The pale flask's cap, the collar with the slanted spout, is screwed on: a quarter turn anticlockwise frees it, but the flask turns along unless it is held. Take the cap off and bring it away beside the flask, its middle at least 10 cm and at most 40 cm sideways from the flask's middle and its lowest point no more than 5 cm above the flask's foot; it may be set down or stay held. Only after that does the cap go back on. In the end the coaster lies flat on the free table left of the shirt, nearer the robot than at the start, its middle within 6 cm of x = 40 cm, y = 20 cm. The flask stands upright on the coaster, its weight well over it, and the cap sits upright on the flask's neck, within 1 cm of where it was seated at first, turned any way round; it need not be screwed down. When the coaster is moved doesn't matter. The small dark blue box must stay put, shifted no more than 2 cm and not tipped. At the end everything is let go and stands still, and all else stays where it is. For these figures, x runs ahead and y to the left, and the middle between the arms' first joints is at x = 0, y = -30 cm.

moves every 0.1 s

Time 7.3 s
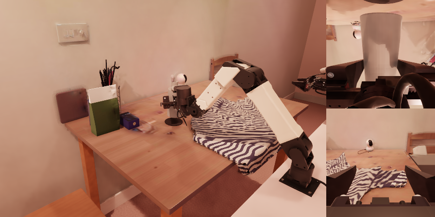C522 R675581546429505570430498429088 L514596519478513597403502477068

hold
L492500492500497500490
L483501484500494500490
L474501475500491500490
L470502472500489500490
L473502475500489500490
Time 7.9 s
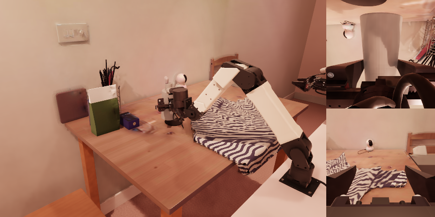C522 R675581546429505570430498429088 L505596510468512594405501468068

L473502475500489500490
L473502474500489499490
L471502472500488499490
L469502471500488500490
L470502471500488500490
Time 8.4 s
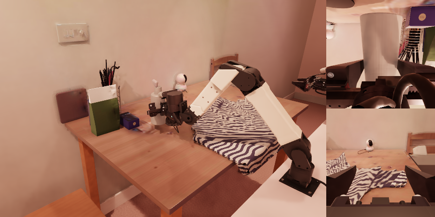C522 R675581546429505570430498429088 L493597498453512587412502452068

L470502472500488500490
L470503472500488500490
L470504472499488500490
L470505472499488499490
L469505471499488499490
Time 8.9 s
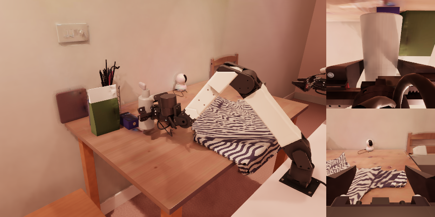C522 R675581546429505570430498429088 L479596485438512578422501438068

L471507473500489499490
L475508476500490498490
L484507484499493498490
L490510490499496499490
L492514493499497499490
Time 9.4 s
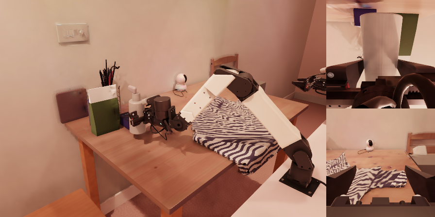C522 R675581546429505570430498429088 L471598477430512571429501430068

L492517492500496499490
L494512494500497500490
L496508497
L497507499
L498510499
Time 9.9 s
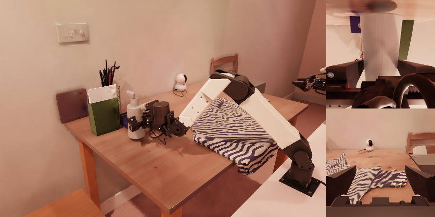C522 R675581546429505570430498429088 L469602476429512569430501428068

L499509499
L499509499
L499509499
L499511499
L499508499499499499521
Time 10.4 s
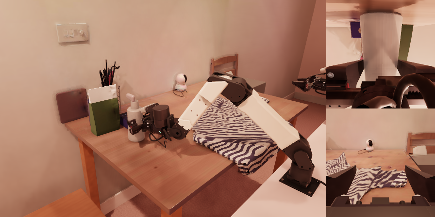C522 R675581546429505570430498429088 L469605476429513569430501428069

L499504499500499500521
L499503499500499500518
L500513498498499497500
L501518498497499495500
L501518498497499495500
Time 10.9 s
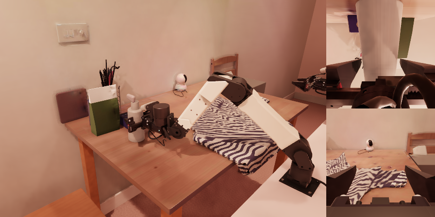C522 R675581546429505570430498429088 L468602476429509569430500428087

L501516498498499495500
L501512498499499497500
L500507499
L500502500
hold
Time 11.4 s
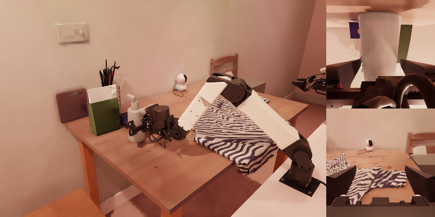C522 R675581546429505570430498429088 L469606475428512569431501428087

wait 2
L509499492
L518497483
L524493476
L526488474
L524489479
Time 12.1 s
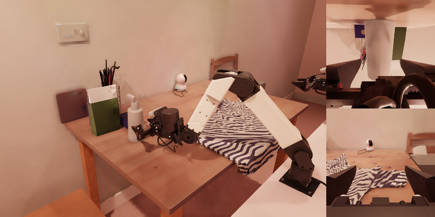C522 R675581546429505570430498429088 L478606466428514568432502427087

L527491489498506500500
L532492497496510498500
L532496514493515495500
L528500528491518493500
L518503522493513495500
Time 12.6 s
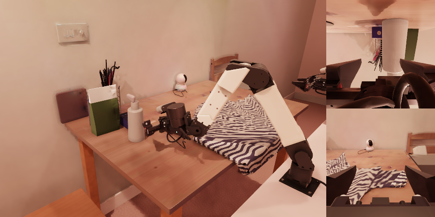C522 R675581546429505570430498429088 L490603469441523577421501439087

L519503524493514495500
L520503527491515495500
L516500522494512496500
L519502524493513496500
L520504527491515496500
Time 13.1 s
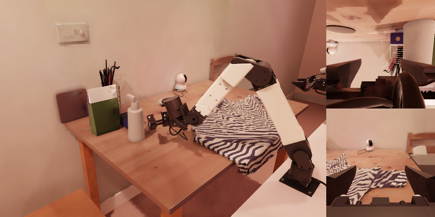C522 R675581546429505570430498429088 L497604479458536583411501454087

L517502522493513497500
L519503525493514497500
L518505528491515496500
L516504525492513497500
L519507527492514497500
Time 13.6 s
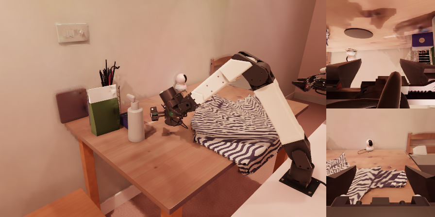C522 R675581546429505570430498429088 L504605492476548585404501473087

L518508530491514497500
L516507527492513498500
L518508529492514498500
L517509531491514498500
L516508528492513498500
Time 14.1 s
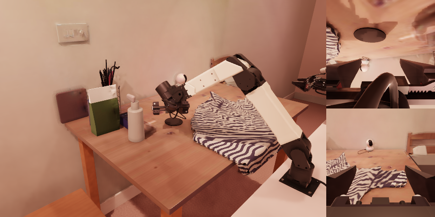C522 R675581546429505570430498429088 L509608506494559581400500492087

L518508528491513498500
L518509531490514499500
L516509526491513499500
L514515520491510499500
L511518515491507499500
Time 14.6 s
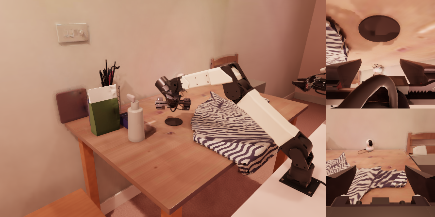C522 R675581546429505570430498429088 L515612520507569572401500510087

L509518512492506499500
L509514509494505499500
L507513505495503499500
L504511503496502500500
L503510502497501500500
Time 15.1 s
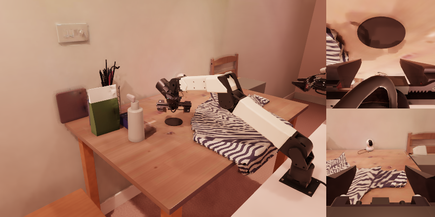C522 R675581546429505570430498429088 L517618524510575566401501514087

L503509501
L503508502498501499500
L502509503
L504510501497501499500
L504506500
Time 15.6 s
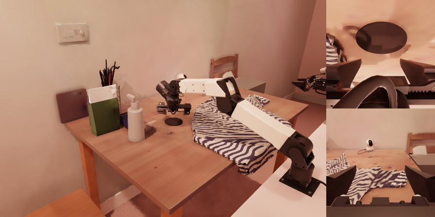C522 R675581546429505570430498429088 L517622524510577563401501514087

L503502500
L502500500
L502501500
L503502500
L503502500
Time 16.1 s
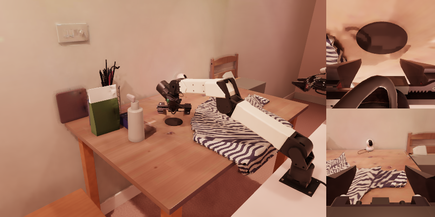C522 R675581546429505570430498429088 L517622524510577563401501515087

L502501500
hold
hold
hold
hold
hold
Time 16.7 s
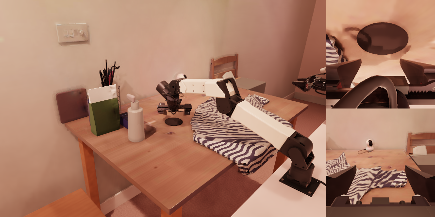C522 R675581546429505570430498429088 L517622524511577563401501515087

hold
hold
L500507500498500500500
L500514500496500500500
L501518499496500500500
L501517497497499500500
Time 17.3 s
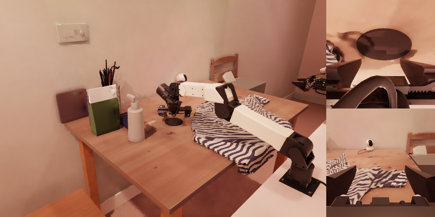C522 R675581546429505570430498429088 L518626525512578561401503516087

L497508493497499502500
L496506488495499502500
L496507484492499501500
L495506480491498501500
L494506475489498501500
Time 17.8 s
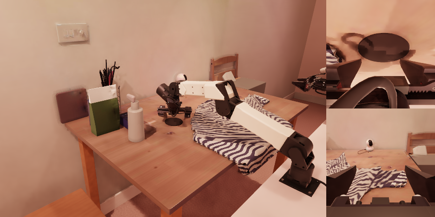C522 R675581546429505570430498429088 L518626522511581558401501517087

L493507470486498502500
L493507463484498502500
L494507461483498502500
L493507456486498502500
L492507452489498501500
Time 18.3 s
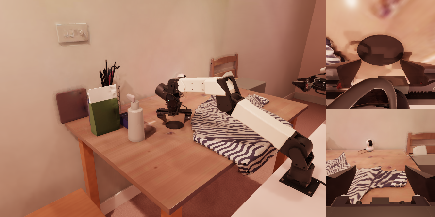C522 R675581546429505570430498429088 L516626509509589544401502517088

L489507450493498502500
L489507451495498502500
L490506452496498502500
L490507452496498501500
L491507452496498501500
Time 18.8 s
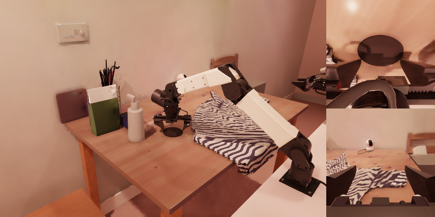C522 R675581546429505570430498429088 L513626490508590544401501516088

L491506452495499501500
L492506451495499501500
L493507451495499501500
L493506451495499501500
L493506451495499501500
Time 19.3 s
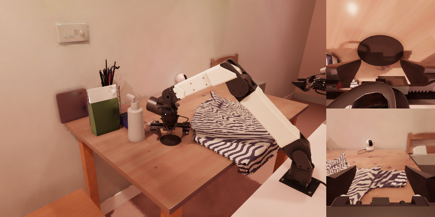C522 R675581546429505570430498429088 L510626472508589544401501515088

L494507451495499501500
L494506450494499501500
L494506450494499501500
L495507450494500501500
L496506453494500500500
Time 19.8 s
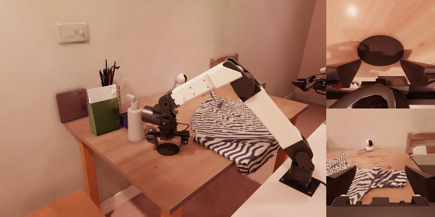C522 R675581546429505570430498429088 L507626454506589545401500514088

L497506457494500500500
L499506469494500500500
L501506480494500499500
L502506488494500499500
L503505493494500499500
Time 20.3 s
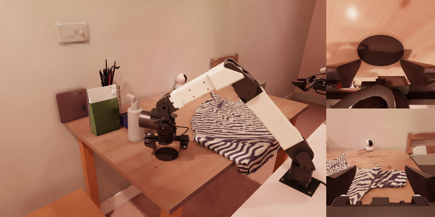C522 R675581546429505570430498429088 L506626447506589544401500515088

L503504497495499499500
L504499497495499499500
L503494498496499499500
L503483497497499499500
L503472497
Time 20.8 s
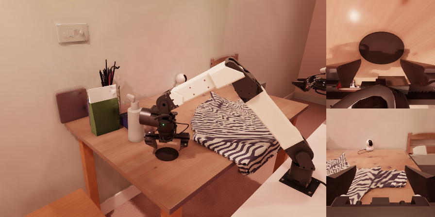C522 R675581546429505570430498429088 L506623447507591541401501515088

L502478497
L502490497
L503499496
L502500497
L502500497
L502500497
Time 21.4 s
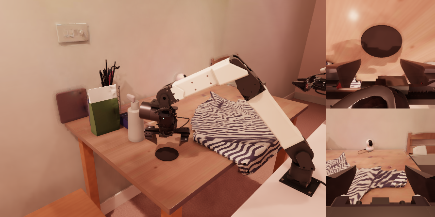C522 R675581546429505570430498429088 L507619447507591541401501515088

L501499497
L500498498
hold
hold
hold
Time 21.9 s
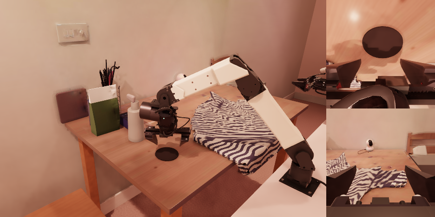C522 R675581546429505570430498429088 L507619446507591540401501514088

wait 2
L500489500502500500500
L500477501504500500500
L495474503511497499500
L491479507516495498500
L487487508519493497500
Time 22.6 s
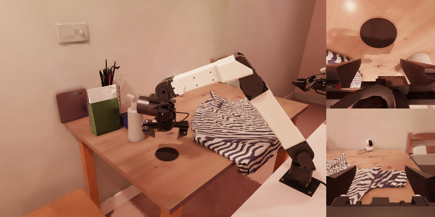C522 R675581546429505570430498429088 L504610446505586551400500509088

L485490510520492497500
L483491511521491499500
L482490510521491500500
L482490510521491501500
L481489510521491501500
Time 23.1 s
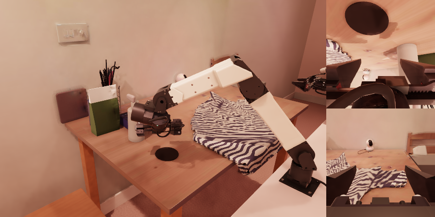C522 R675581546429505570430498429088 L497607449497567574400502494088

L481489510520491502500
L480487510521491503500
L479489511521491504500
L478489511521491505500
L478491513520491506500
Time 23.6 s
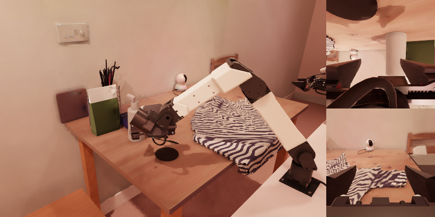C522 R675581546429505570430498429088 L488605453482542589402503479088

L478492514519491506500
L484494511513495505500
L488497510511496504500
L490499509510497503500
L491501509509497503500
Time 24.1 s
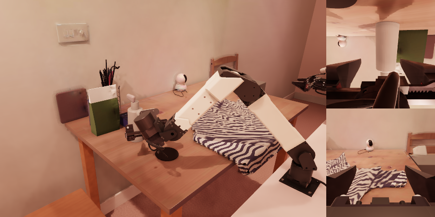C522 R675581546429505570430498429088 L481604457471524593405503469088

L493500508507497503500
L494499506505498503500
L494501506505498503500
L493502506505497503500
L493502506505496503500
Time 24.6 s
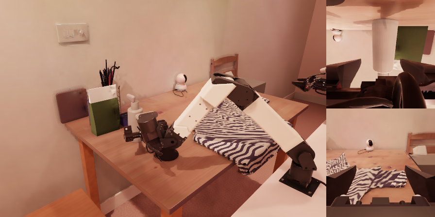C522 R675581546429505570430498429088 L479604460467515593406503466088

L494500505504497503500
L496501503502498502500
L498501502
hold
hold
hold
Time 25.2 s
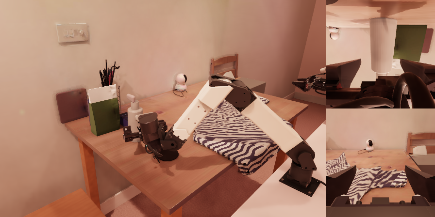C522 R675581546429505570430498429088 L478604460465512593407503465088

hold
hold
hold
hold
hold
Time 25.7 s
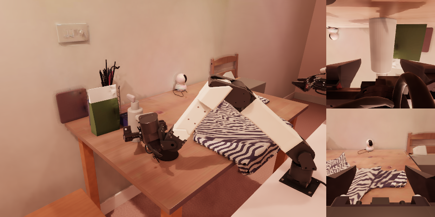C522 R675581546429505570430498429088 L478604461465512593407502464088

L496501509
L493502518
L490503526
L490503531
L489503528
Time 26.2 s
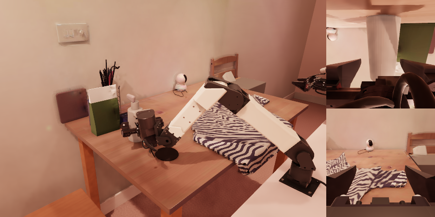C522 R675581546429505570430498429088 L474605471465511593406501465088

L489503524
L492503515
L495502510
L498501504500500499460
L499501501500500499460
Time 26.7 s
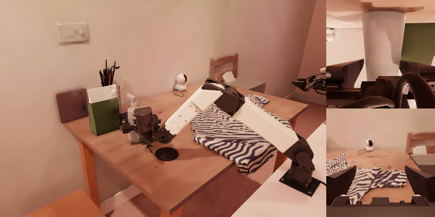C522 R675581546429505570430498429088 L471605477464512593407501464071

L499502500500500499460
L501502500500501499460
L501502500500501499460
L501502500500501499460
L501491500
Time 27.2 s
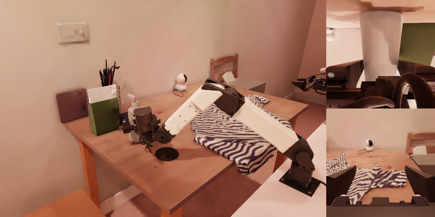C522 R675581546429505570430498429088 L471605477465512593407501464067

L501481500
L501469500
L500456500
L499450501501500505490
L499451501502500506490
